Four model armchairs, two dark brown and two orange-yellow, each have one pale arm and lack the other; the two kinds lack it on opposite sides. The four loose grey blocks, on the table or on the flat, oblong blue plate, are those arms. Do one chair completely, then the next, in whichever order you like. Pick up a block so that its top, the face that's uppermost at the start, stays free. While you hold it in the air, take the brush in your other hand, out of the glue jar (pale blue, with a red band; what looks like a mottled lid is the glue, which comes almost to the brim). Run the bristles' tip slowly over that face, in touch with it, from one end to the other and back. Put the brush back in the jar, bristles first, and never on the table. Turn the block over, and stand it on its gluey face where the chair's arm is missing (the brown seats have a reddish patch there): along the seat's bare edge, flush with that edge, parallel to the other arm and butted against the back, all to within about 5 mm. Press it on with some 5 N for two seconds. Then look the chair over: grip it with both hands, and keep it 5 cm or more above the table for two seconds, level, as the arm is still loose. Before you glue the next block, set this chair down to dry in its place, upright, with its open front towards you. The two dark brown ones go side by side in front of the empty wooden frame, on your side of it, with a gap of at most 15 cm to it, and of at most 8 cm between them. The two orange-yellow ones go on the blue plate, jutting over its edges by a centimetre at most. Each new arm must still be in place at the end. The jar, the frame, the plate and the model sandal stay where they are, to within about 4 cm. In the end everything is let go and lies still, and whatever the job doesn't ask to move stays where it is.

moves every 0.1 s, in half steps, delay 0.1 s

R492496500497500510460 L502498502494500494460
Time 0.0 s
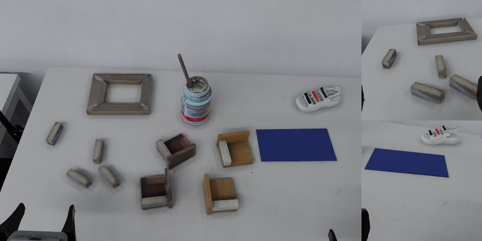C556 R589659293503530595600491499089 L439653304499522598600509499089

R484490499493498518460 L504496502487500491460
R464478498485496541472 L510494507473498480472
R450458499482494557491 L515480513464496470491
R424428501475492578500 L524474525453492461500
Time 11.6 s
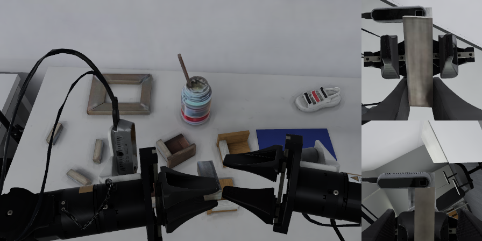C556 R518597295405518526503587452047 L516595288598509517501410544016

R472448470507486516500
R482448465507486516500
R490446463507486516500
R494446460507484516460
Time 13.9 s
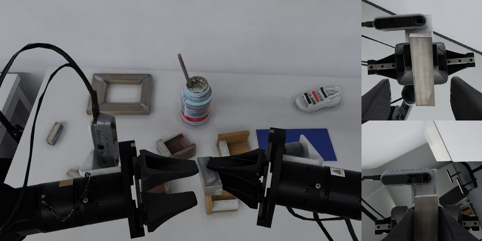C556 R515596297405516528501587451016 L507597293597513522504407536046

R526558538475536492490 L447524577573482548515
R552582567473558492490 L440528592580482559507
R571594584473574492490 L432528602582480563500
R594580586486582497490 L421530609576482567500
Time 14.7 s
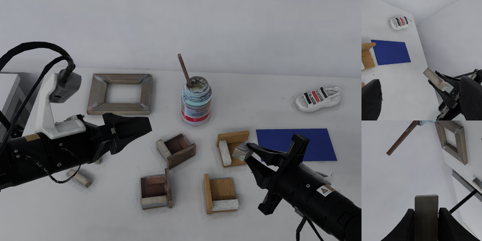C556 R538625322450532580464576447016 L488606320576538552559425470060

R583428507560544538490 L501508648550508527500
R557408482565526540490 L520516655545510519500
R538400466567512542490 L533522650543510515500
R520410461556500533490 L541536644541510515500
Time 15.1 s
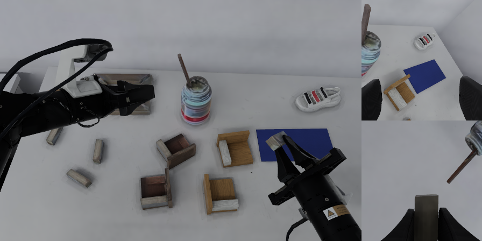C556 R552622324472505596438575477016 L488613345574539554566444450060

R508422461548494525490 L542544636539508516500
R498438470533492512490 L544556624537506518500
R493450478524494505490 L543562614535506520500
R489458483520494499490 L540558594533506520500
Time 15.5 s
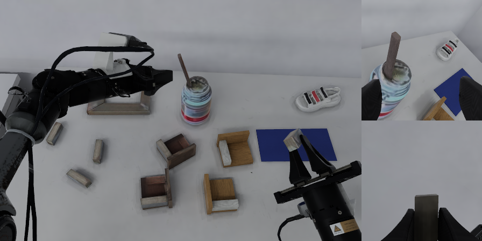C556 R555616321475486596427568490016 L495629369573539556568459440060

R489462485518494499490 L535550576529506518500
R491464487518494497490 L527520548525506512500
R491464489516494497490 L522494529523506509500
R491464489516496497490 L515462509520504503500
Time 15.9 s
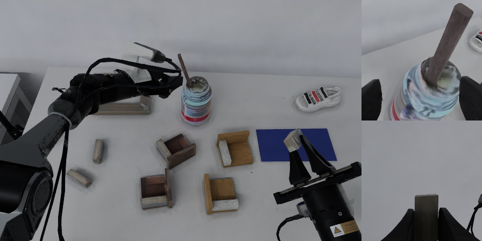C556 R555616320474485595427568491016 L499649384569543558571472436060

R491466489516496497490 L512440497518504499500
R491464489516496497490 L509430491516506497500
R491464489516496497490 L507428488516506497500
R491464489516496497490 L507430488516506497500
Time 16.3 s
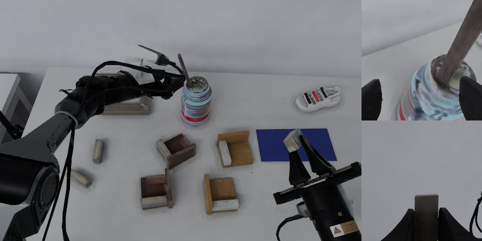C556 R555616320474485595427568491016 L500650385568543559572473436060

R493464488518496497490 L507430486514506497500
R493464488518496497490 L507430486514506497500
R493464488516496497490 L507432486514506497500
R491466489516494495490 L507432486514506497500
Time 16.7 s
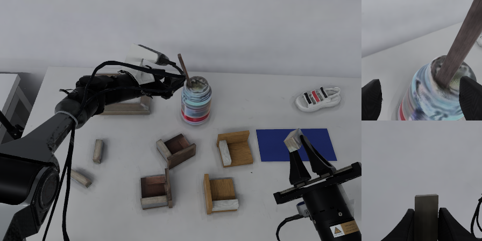C556 R555616320474485595427567491016 L500650385568543559572474436060

R491466489516494495490 L507430486514506497500
R491466489516494495490 L507432486514506497500
R489466489516494497490 L507432486514506497500
R489466489516494497490 L507430486514506497500
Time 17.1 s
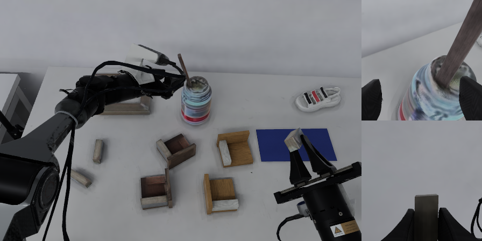C556 R555615320474484595427568491016 L500650385568543559572474436060

R489466489516494497490 L507432486514506497500
R491466489516496497490 L507430486514506497500
R491466489516496497490 L507430486514506497500
R489466489516494495490 L507432486514506497500
R491468489516496495490 L507430486514506497500
R491468489516496495490 L507432486514506497500
R491468489516496495490 L507430486514506497500
R491468489516496495490 L507430486514506497500
R491468489516496495490 L507432486514506497500
R491468489516496495490 L507432486514506497500
R491468489516496495490 L507430486514506497500
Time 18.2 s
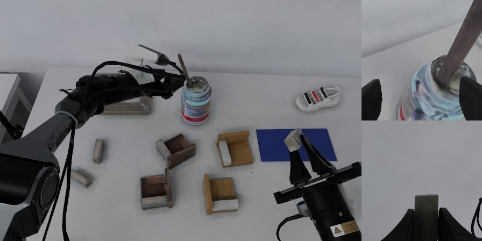C556 R555615320474484595427568491016 L500650385568543559572474436060

R491470489514496497490 L507430486514506497500
R494476492510496497490 L507432486514506497500
R496484496506498500490 L507432486514506497500
R496490496 L507432486514506497500
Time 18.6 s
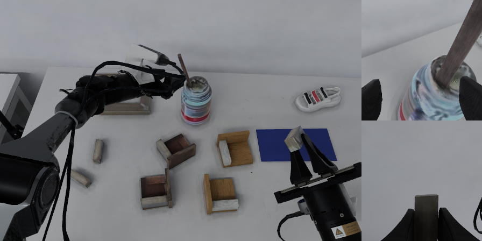C556 R554613319473480594428569494016 L500650385568543559572474436060

R498490498 L507432486514506497500
R498490498 L507430486514506497500
R498492500 L507434486514506497500
R498492500 L507446488510506497500
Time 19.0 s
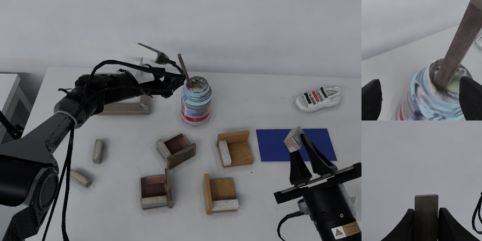C556 R554612319472480594428569494016 L500648385569542560572475435060

R500492500 L505460488508504498500
R500492500 L505466490506504498500
R500492500 L505466490506504500500
R500492500 L509466487510512497500
R500492500 L513468485514518497500
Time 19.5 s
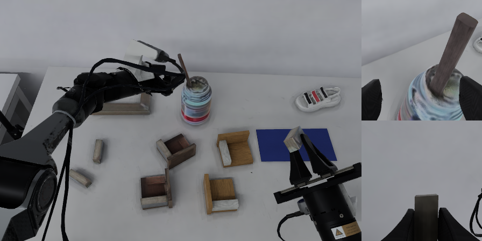C556 R554612319472480594428569494016 L500646385569541559571475434060

R500492500 L519468481526534496500
R500492500 L525472480534546496500
R500492500 L525476484536548496500
R500492500 L527478486534544494500
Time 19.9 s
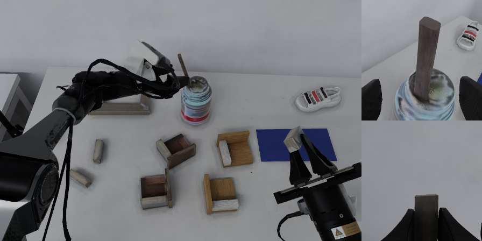C556 R554612319472479594428570494016 L504645383581534548555485418060

R500494500 L534478494526530494500
R500494500 L538478502518518493500
R500496500 L532476504510508493500
L530472500506506494500
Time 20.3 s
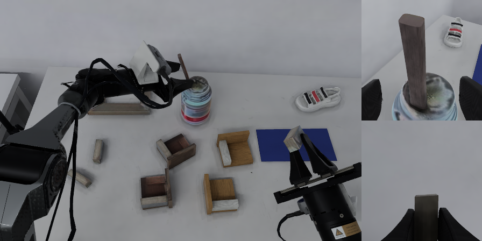C556 R554612319472479594428569494016 L508647385586529542545493411060

R500496500 L522470495504504494500
R500496500 L512468493504502494500
R500496500 L506470494502502494460
L504472494502502494460
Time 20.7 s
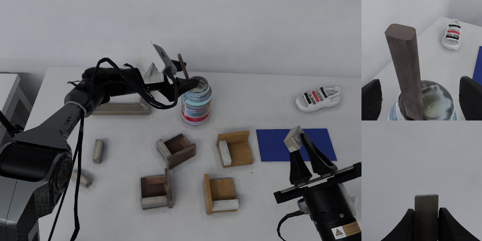C556 R554612319472479594428569494016 L511647385587529541544494411046

L504470494502502494460
L504470494502502494474
L503470492502502494482
L503470492502502494482
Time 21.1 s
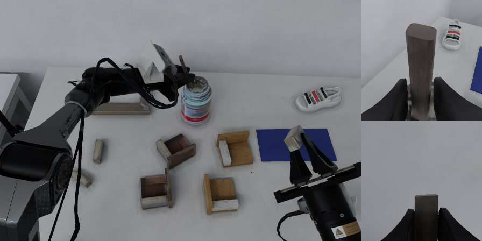C556 R554612319472479594428569494016 L511647385587529541544493411019

L503470492504502494482
L501454490504502496490
L499438486504502496490
L495406484
L491372485506500496490
L489340485508500496490
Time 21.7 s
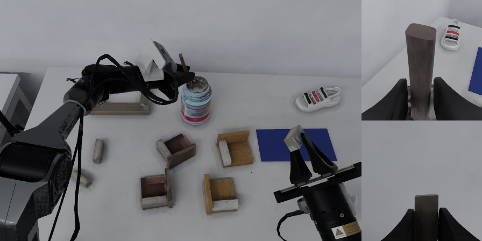C556 R554611319472479594428569494016 L511642385586530541545492411019

L489324483508498496490
L495324476500498492490
L502328470495496488490
L525348448472496474490
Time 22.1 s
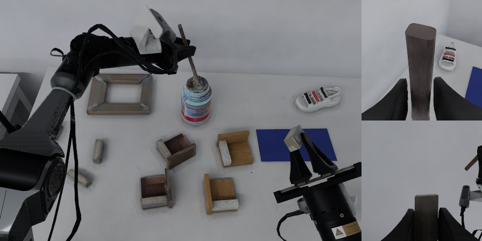C556 R554611319472479594428569494016 L510622385586529541545493411019

L544366429454496463490
L564388408431498450490
L576402395420500445490
L572408393414500445490
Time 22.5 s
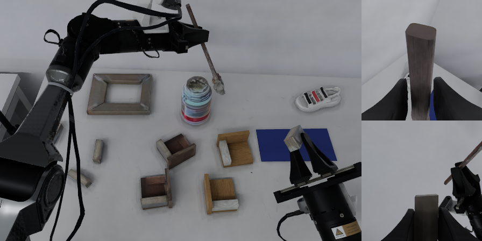C556 R554611319472479594428569494016 L520606373591524533541454421019

L564414394413502447490
L543428419431500458490
L528440440448498469490
L510454471473496480490
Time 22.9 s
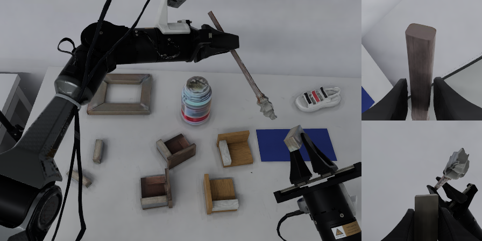C556 R554611319472479594428569494016 L529599358596518523528421445019

L501464488487494487490
L496470498495492490490
L494472498500492492490
L494470498500494492490
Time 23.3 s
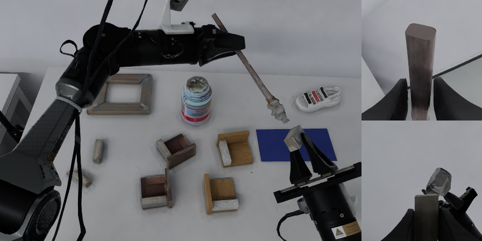C556 R554611319472479594428569494016 L531597356596516521525416452019

L496470498502494492490
L496470498502494492490
L496470498502494492490
L496470498502494492490
L496470498502494492490
L496474498502496494490
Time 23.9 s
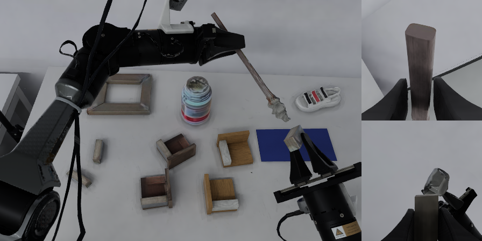C556 R554611319472479594428569494016 L530596356596515523524415452019

L496484498
L498494498
hold
hold
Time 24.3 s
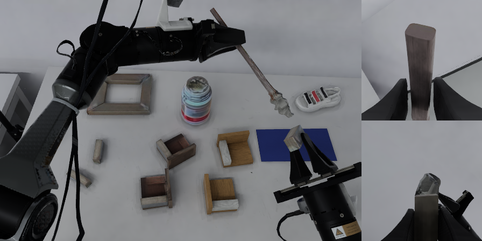C556 R554611319472479594428569494016 L530594356596513524523415452019

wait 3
L502500494
L503502486
L505502480
L507504476500500502490
L506504474500502502490
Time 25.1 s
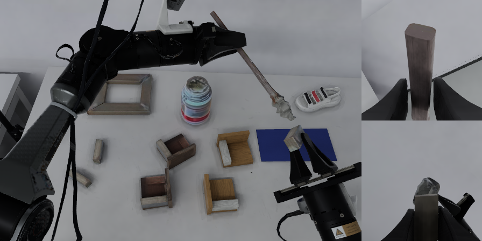C556 R554611319472479594428569494016 L531594353596513524523415454019

L506506474
L506508474500504502490
L506510474500506504490
L506508474500506504490
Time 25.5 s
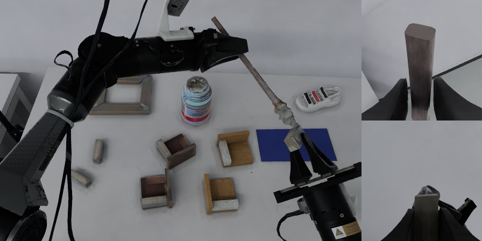C556 R554611319472479594428569494016 L530594350596514525524415454019

L504508474500508504490
L502506472500508504490
L500506468498510504490
L498504466498510504490
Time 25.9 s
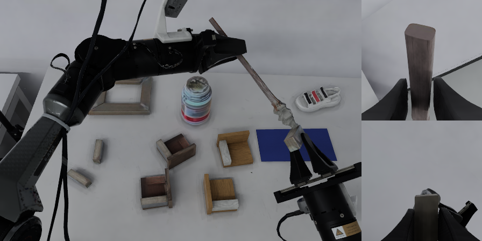C556 R554611319472478594428569494016 L529593349595513527525415454019

L498504466498510504490
L498504466498510504490
L498506466496510504490
L498506466496510504490
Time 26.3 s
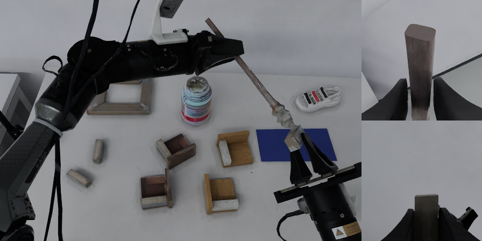C556 R554611319472478594428569494016 L528591347595513527525415453019

L498506468496510506490
L498508468496510506490
L498508468494510504490
L498508468494510504490
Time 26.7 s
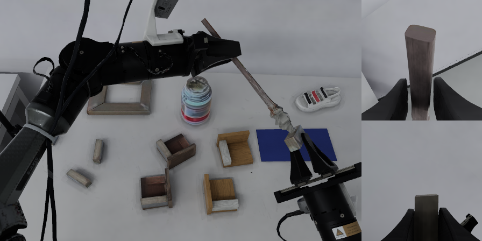C556 R554611319472478593428569494016 L526589344595513527525415453019

L498510468494510504490
L500510472494510504490
L502512474494510504490
L509514483496510504490
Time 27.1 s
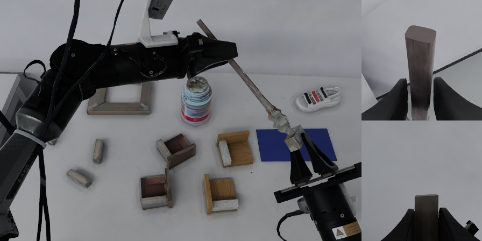C556 R554611319472478593428569495016 L524587341595513527525415453019

L514518493496510504490
L518522501496510504490
L522524505496510504490
L525526508496508504490
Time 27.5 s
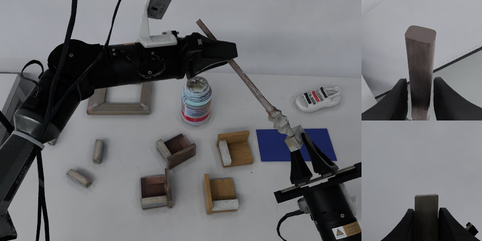C556 R554611319472478594428569495016 L525587341596513526524415453019

L525530512496508504490
L525532514496508504490
R496500498 L527534516498508504490
R496500498 L527534516498508504490
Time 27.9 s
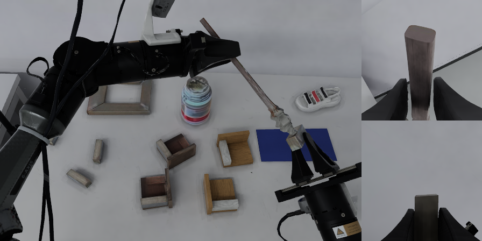C556 R554611319473479594427569495016 L526588343596513526524415453019

R494498498 L527534518498508504490
R494498498 L527536516500508504490
R494498498 L527536516500506504490
R494498496 L527534516500506506490
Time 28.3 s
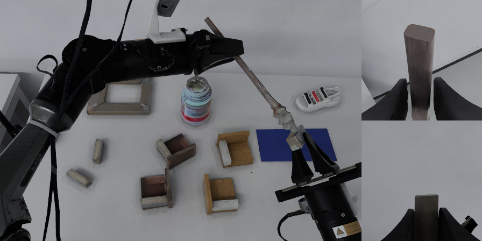C556 R555612319473479594428569495016 L528589345596512525523414454019

R494496496 L527534516500506506490
R494496496 L527536518500506506490
R494496498 L525536518502506506490
R494496498 L525536518502506506490
